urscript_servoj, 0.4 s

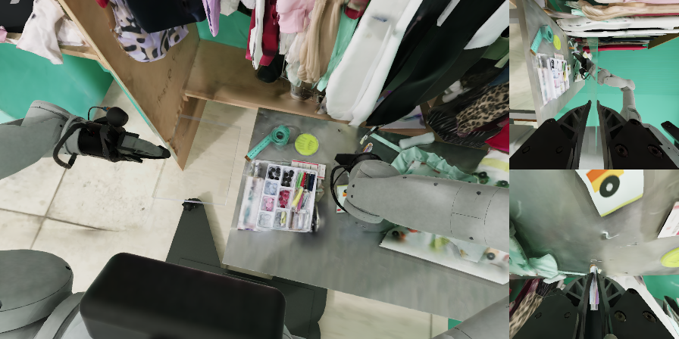R joints -164 43 119 -114 -50 20 46, 454 -259 34, 62 -15 -77, 18 98 -4, 9. L joints 63 -6 -27 -94 -103 53 -68, 291 194 201, 3 -100 -7, 0 -7 100, 14. Camera 105 -40 767, 32 7 -94, 23 -97 0
servoj([-2.8687, 0.7530, 2.0812, -1.9892, -0.8780, 0.3412, 0.8098]) # right
rq_move(226) # right
servoj([1.0988, -0.0981, -0.4693, -1.6493, -1.8029, 0.9224, -1.1876]) # left
rq_move(210) # left

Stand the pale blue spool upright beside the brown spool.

servoj([-3.0326, 0.7866, 2.1485, -1.9318, -1.0792, 0.4714, 0.8019]) # right
rq_move(238) # right
rq_move(255) # left
